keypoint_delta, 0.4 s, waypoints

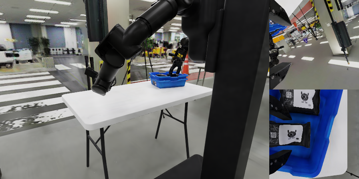R 384 307 1597, -18 95 25, 81 0 58, 85. L -135 146 1098, 16 -30 94, 37 -86 -34, 98. Camera 403, 0 27 96, 100 0 0

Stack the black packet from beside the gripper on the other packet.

R500470500496500498504500502 L501500500501497499498504502
